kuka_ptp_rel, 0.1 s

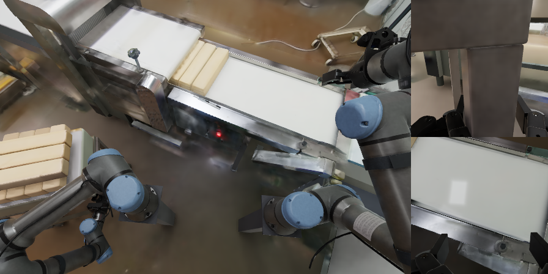R joints -73 -53 -112 -77 82 15, 368 -371 427, 49 0 -87, -1 -100 -1, 88. L joints 45 -183 -106 -56 40 168, 127 652 -365, 98 9 -17, 10 -100 0, 53. Camera -119 29 920, 46 2 -89, 9 -100 2

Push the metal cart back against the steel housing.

R: GRIP(87.6)
L: PTP_REL {A1 -0.03, A2 -0.31, A3 -0.39, A4 0.69, A5 -0.34, A6 0.03}
L: GRIP(52.6)
